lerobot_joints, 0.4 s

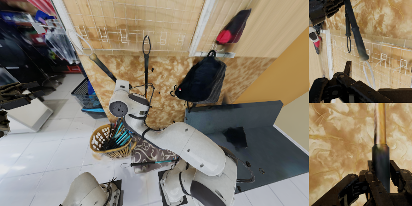R joints 30 -20 9 -115 -55 142 33, 523 74 1052, 91 7 -40, -27 84 -48, 27. L joints -48 -76 41 -118 -11 125 43, 369 386 1189, 65 -76 -5, 76 65 -2, 88. Camera -30 -20 1462, 68 -18 -71, -18 -98 9
{"right_j1.pos": 30.5, "right_j2.pos": -20.4, "right_j3.pos": 8.6, "right_j4.pos": -115.3, "right_j5.pos": -55.0, "right_j6.pos": 142.4, "right_j7.pos": 33.0, "right_grip.pos": 31, "left_j1.pos": -47.8, "left_j2.pos": -76.1, "left_j3.pos": 41.0, "left_j4.pos": -118.2, "left_j5.pos": -10.6, "left_j6.pos": 125.2, "left_j7.pos": 43.3, "left_grip.pos": 100}

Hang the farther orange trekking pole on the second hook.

{"right_j1.pos": 27.3, "right_j2.pos": -7.4, "right_j3.pos": 13.5, "right_j4.pos": -96.5, "right_j5.pos": -59.7, "right_j6.pos": 141.4, "right_j7.pos": 52.8, "right_grip.pos": 0, "left_j1.pos": -47.8, "left_j2.pos": -76.1, "left_j3.pos": 41.0, "left_j4.pos": -118.2, "left_j5.pos": -10.6, "left_j6.pos": 125.2, "left_j7.pos": 43.3, "left_grip.pos": 100}
